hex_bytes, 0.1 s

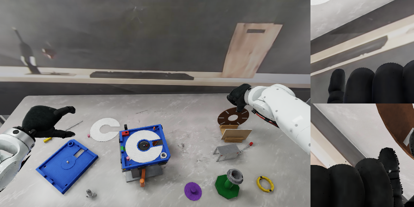R 383 554 550, 0 100 1, 0 1 -100, 23, tips 2 -132 184, 13 -158 186, 2 -129 114, 45 -151 89, 21 -128 75. L -322 486 391, 36 85 38, -16 -34 92, 68, tips -51 114 210, -45 193 197, -16 130 115, -2 131 104, 11 127 97. Camera 711, 0 70 72, 100 -1 0

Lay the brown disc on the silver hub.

802804817800800800C64800800800800800800800800800800800800800800800800800800800800800461800800800800800800800800800800800800800800800
